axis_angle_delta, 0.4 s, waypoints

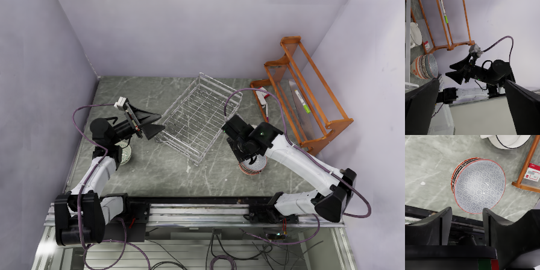R 195 -175 192, 47 -8 -88, 40 -87 29, 45. L 262 157 294, 54 -84 10, -17 1 99, 91. Camera -189 29 957, 52 -4 -86, 0 -100 4

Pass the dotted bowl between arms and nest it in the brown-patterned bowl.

right position: -1.2 -1.0 1.7; rotation: -0.30 0.91 0.28 1.7; gripper: 5.0
left position: 0.0 0.0 0.0; rotation: -0.13 -0.21 0.97 0.1; gripper: 9.1
